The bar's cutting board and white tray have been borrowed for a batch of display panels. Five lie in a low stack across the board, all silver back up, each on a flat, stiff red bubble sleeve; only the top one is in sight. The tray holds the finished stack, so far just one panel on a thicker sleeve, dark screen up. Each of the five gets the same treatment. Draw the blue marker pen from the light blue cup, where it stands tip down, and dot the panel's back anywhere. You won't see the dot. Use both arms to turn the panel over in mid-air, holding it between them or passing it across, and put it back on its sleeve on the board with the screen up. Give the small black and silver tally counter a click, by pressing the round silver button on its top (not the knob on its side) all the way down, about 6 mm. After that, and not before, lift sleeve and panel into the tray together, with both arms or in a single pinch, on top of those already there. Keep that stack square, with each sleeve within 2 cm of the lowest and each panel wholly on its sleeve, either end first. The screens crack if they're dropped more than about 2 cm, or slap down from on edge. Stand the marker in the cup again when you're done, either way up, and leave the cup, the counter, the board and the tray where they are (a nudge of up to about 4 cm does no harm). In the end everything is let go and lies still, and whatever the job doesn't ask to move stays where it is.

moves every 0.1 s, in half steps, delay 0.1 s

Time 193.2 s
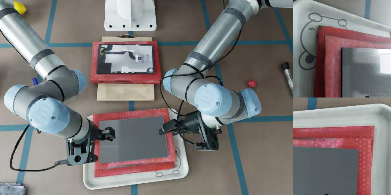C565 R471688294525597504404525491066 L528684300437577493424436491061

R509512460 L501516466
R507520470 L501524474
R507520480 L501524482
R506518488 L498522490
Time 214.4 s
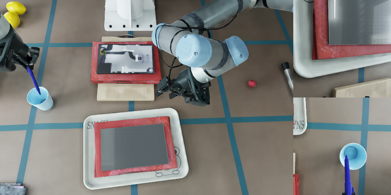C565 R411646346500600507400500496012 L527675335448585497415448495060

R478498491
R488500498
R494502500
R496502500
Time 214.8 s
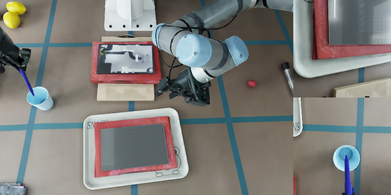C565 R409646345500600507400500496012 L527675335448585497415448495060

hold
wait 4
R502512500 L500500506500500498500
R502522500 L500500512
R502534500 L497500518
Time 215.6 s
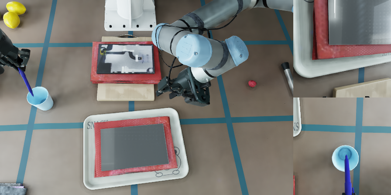C565 R408647344500600507400500496012 L527675336448586497415448495060

R502542500 L495502522500500496500
R502546500 L497502524
R502548500 L499504524
R500548500 L499504526500502496500
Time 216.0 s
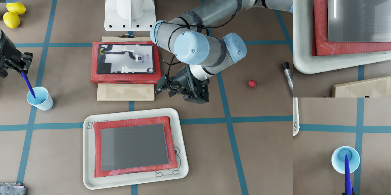C565 R408651344500600507400500496012 L526674338449586497414449495060

R500548502 L499504526
R500548502 L499504526
R502548502 L499504526
R502548502 L499502526500502496500
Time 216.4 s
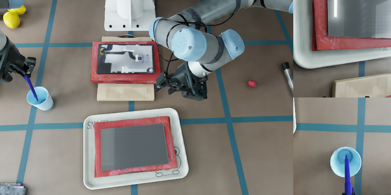C565 R408657344500600507400500496012 L526675341450587497414450495060

R502548502 L499502526
R502550502 L499502524
R500550502 L497504524
R500550502 L497504524
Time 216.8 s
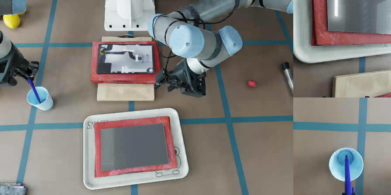C565 R408663344500600507400500496012 L525675344451587498413451496060

R500548502 L497504526500500496500
R500544502 L499504526
R502538502 L499502526
R502534502 L499502526500502496500
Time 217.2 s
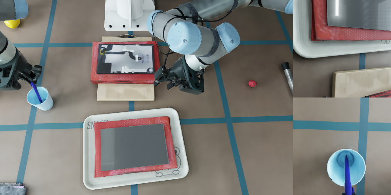C565 R408668344500600507400500496012 L525675346452588498412452496060

R502528502 L499502526
R502522502500500500540 L499502526
R502516502500500500540 L499504526
R502510502500500500540 L499504524500502496500
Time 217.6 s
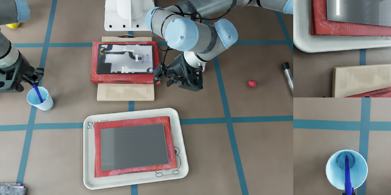C565 R408671344500600507400500496012 L525675349453588498412453496060

R500506502500500500540 L499504524
R500504502500500500540 L499502524
R500502502500500500540 L499502526
R500492500500500500529 L499502526
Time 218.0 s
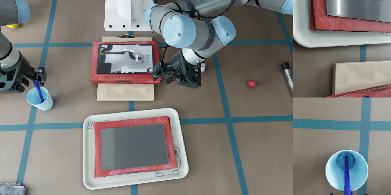C565 R408672344500600507400500496052 L524675352454589498411454497060

R502480500500500500529 L499502526500500496500
R502470500500500500523 L499504526
R502462500500500500509 L499504524
R500464498 L499504520
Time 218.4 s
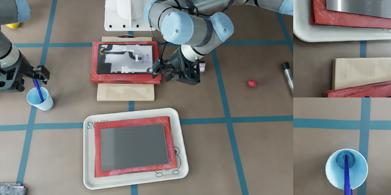C565 R408670345500600508400500496080 L524675355455589498411455497060

R500464498 L499502518
R500466498 L499502518500502498500
R500468498 L499502516
R502468498 L499502516
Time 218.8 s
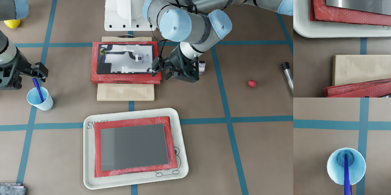C565 R408667345500600508400500496080 L523675357456590499410456497060

R502470498 L499502516
R502470496 L499502514500500498500
R500474496 L501502514
R500474496 L502504512
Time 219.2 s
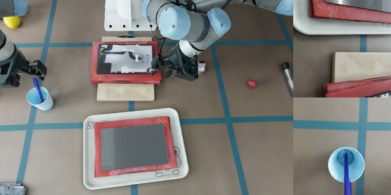C565 R408664345500600508400500496080 L523675358456590499410456498060

R500476498 L502504512
R500478498 L502504512500500498500
R502480498 L500502510
R502482498 L500502510
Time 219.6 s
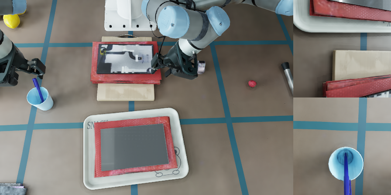C565 R408661345500600508400500496080 L523675359457590499410457497060

R502482498 L500502508
R500484498 L500502508
R500486498 L502502506
R500486498 L502502504
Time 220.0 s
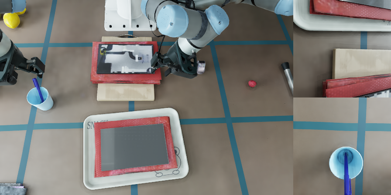C565 R408660345500600508400500496080 L523675360457590499410457497060

R500486498 L502502504
R500486498 L502502502
R500486498
R502486498
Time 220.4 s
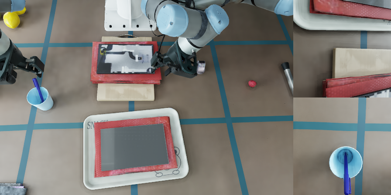C565 R408659345500600508400500496080 L523675361457590499410457497060

R502486498
R502486498
R500486496
R500488496
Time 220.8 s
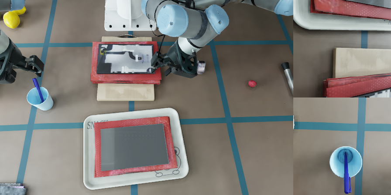C565 R408658345500600508400500496080 L523675361457590499410457497060

R500488496
R500490498
R500492498
R502494498
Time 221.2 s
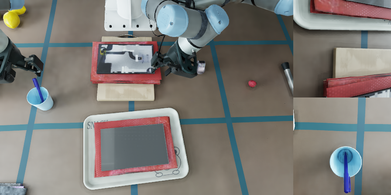C565 R408657345500600508400500496080 L523675361457590499410457497060

R502494498
R502494498
R500496498
hold
hold
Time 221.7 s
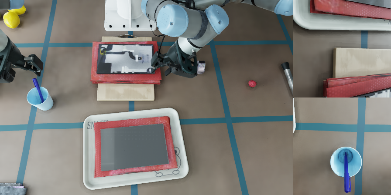C565 R408656344500600507400500496080 L523675361457590499410457497060

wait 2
R516510507
R557530524496498500500
R618558552494498498500
R685588591490496494500
R741606631488498488500
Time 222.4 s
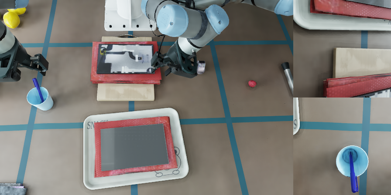C565 R417660348500600506400500496080 L523675361457590499410457497060

R704588616490500488500
R723586644493502482500
R662560612495502486500
R675558635497504482500
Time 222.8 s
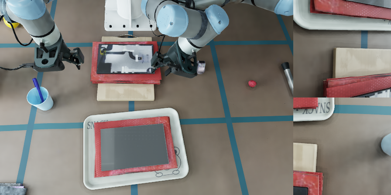C565 R443671363506600501400506495080 L523675361457590499410457497060

R671550641499504480500
R649540630499506482500
R610528598501504486500
R570518565500504490500
